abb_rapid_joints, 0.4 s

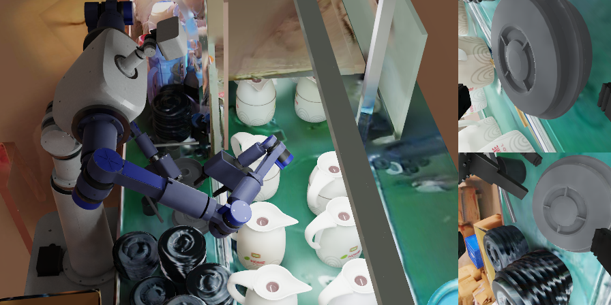R joints 17 81 17 -70 99 114 -25, 298 -139 157, -71 0 -71, 71 0 -71, 81. L joints 45 93 -7 -105 29 66 55, 203 -93 70, 50 -58 -64, -42 49 -77, 81. Camera 271 -1568 1774, 5 70 -71, 100 -7 0
T_ROB_R: MoveAbsJ [17.1,80.8,17.3,-69.9,99.0,113.8,-24.8], vmax, fine, tool0;
T_ROB_R: g_MoveTo 81.0;
T_ROB_L: MoveAbsJ [44.9,93.1,-7.4,-105.3,28.6,65.9,55.3], vmax, fine, tool0;
T_ROB_L: g_MoveTo 81.0;

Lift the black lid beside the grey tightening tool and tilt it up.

T_ROB_R: MoveAbsJ [16.9,80.8,17.1,-69.9,98.9,113.8,-24.6], vmax, fine, tool0;
T_ROB_R: g_MoveTo 82.0;
T_ROB_L: MoveAbsJ [44.0,93.5,-7.9,-101.2,28.4,62.4,53.5], vmax, fine, tool0;
T_ROB_L: g_MoveTo 82.0;
